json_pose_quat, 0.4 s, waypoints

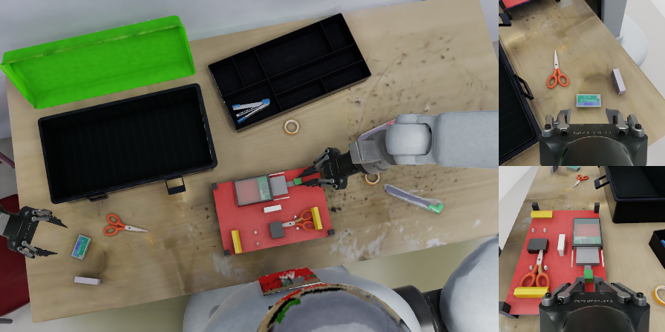R 295 -114 55, 2 68 -74, 100 -2 0, 14. L 280 434 69, -24 -42 -87, -86 50 0, 58. Camera 95 49 1343, 20 -4 -98, -21 -98 0
{"right": {"position": [0.295, -0.114, 0.055], "rotation": [0.253, -0.665, -0.652, -0.261], "gripper": 0.014}, "left": {"position": [0.280, 0.434, 0.069], "rotation": [0.218, 0.482, -0.839, 0.126], "gripper": 0.058}}

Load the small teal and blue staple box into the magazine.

{"right": {"position": [0.295, -0.116, 0.053], "rotation": [0.253, -0.671, -0.647, -0.258], "gripper": 0.000}, "left": {"position": [0.265, 0.413, 0.041], "rotation": [0.212, 0.485, -0.839, 0.128], "gripper": 0.066}}
